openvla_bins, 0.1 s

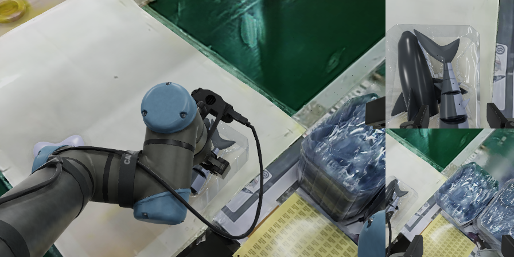R 282 -6 573, 5 12 99, 100 8 -6, 87. L 22 67 912, 21 31 93, 80 49 -34, 68. Camera 899, 0 -57 -82

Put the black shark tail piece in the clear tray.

128 128 128 128 128 128 254 128 125 124 128 128 128 255
